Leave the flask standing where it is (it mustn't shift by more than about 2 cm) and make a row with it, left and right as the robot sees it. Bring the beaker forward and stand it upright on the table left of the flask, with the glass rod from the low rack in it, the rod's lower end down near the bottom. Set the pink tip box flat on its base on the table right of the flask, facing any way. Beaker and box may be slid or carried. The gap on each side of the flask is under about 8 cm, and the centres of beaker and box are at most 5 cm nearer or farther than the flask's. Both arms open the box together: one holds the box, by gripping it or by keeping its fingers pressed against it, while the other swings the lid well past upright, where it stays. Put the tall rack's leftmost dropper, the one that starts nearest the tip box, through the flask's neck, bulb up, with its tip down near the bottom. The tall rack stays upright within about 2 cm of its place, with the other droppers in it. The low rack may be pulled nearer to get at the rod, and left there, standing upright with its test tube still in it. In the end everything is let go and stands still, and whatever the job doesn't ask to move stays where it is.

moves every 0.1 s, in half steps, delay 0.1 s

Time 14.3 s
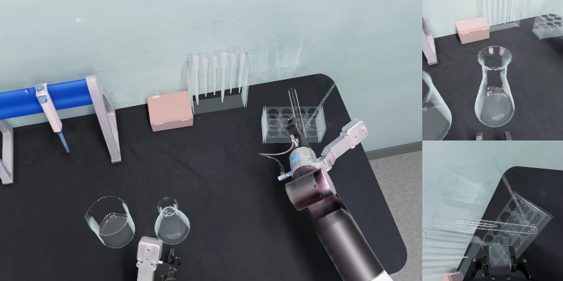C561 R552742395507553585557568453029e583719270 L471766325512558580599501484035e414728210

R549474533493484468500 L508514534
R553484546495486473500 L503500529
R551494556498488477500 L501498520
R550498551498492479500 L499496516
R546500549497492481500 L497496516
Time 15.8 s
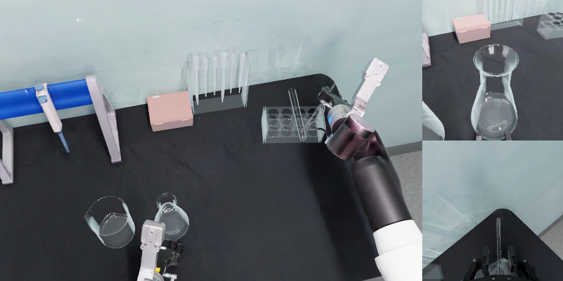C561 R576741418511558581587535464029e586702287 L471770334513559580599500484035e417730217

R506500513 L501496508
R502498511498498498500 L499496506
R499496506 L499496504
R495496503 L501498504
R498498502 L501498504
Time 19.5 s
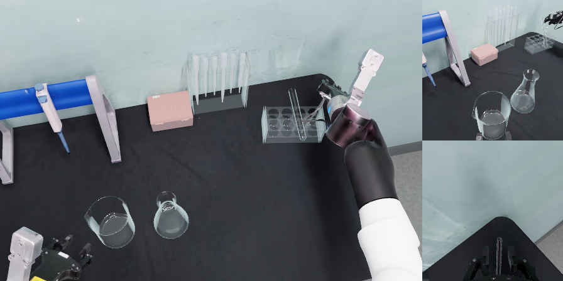C561 R578746428511558581588531465029e576696296 L429731319534553577591500460035e379692195

R501502504 L456502496500502502500
L470504497
L474504496
R502500502 L478504496
R501500504 L478502498498502500500
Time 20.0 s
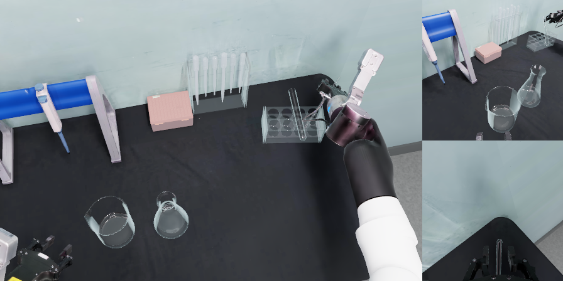C561 R579747429511558581588531465029e575696297 L421730319536553577591500458035e378688192

L480504499
R500500502 L482502499
L484504497
R500502502 L482504497500502502500
L488504498
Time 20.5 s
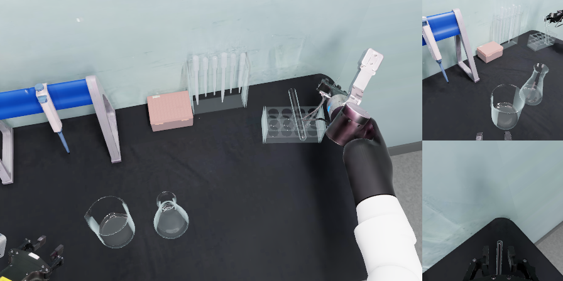C561 R579747429512558581588531465029e575695297 L417730319537554576590499457035e378687192

L494504499
L498504500
L498504500
L498504498
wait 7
R502500500500498500492
R502500500500498500492
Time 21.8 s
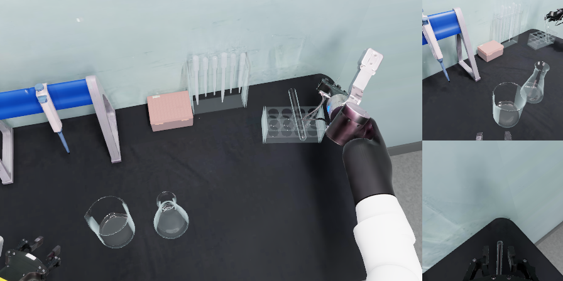C561 R578747430511558581588531465028e574695298 L416730318537554576590500456035e378687191

R502500498500500500484
R504500499500502500486
R504502499500502500488
R504502499500500500491
R502502498500500500494
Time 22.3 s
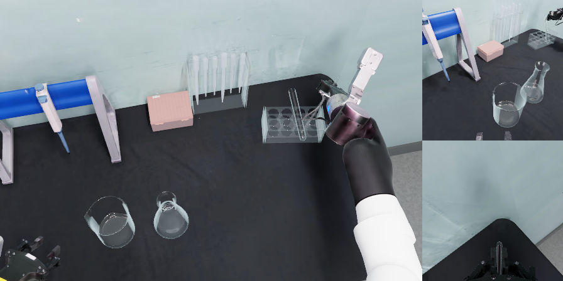C561 R578747430511557581589531466006e574695298 L416730318537554576590500456035e378687191

R502502498500500500495
R504502499498500500495
R504502499498500500495
R518476511
R530450526
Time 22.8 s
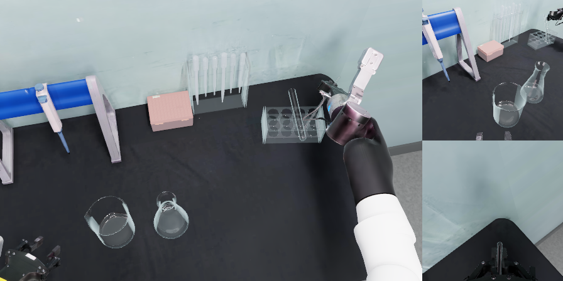C561 R579747430511558581589531466006e575694298 L416730318537554576590500456035e378687191

R531414530504498499495
R523396522505494497495
R513386506505488495495
R503380492507484495495
R496380487509482495495
